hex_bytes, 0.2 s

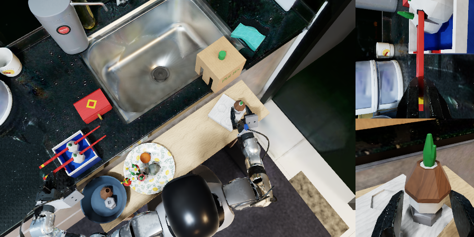R 246 1125 402, -18 9 98, 98 0 18, 52. L -405 979 121, -10 38 92, 27 90 -35, 6. Camera 1070, 0 95 30, 100 0 0

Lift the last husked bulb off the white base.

80080080080080080052A80D802800800800800FFF
